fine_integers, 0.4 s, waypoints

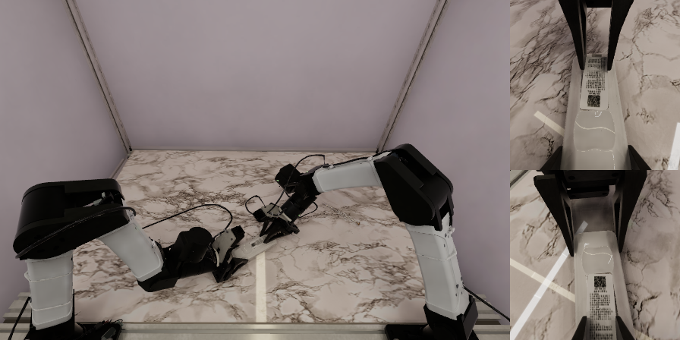R 259 -34 38, -35 65 -67, 89 46 -1, 22. L 216 41 13, 46 -74 -49, -85 -53 0, 51. Camera -159 9 644, 77 -1 -64, 0 -100 2
25911,-3351,3755,-12355,-20219,-5293,2222,21575,4067,1277,20587,-11476,12028,5077

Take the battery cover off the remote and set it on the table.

25945,-3209,4550,-13070,-21471,-4567,1724,21563,4067,986,20641,-11427,11857,872
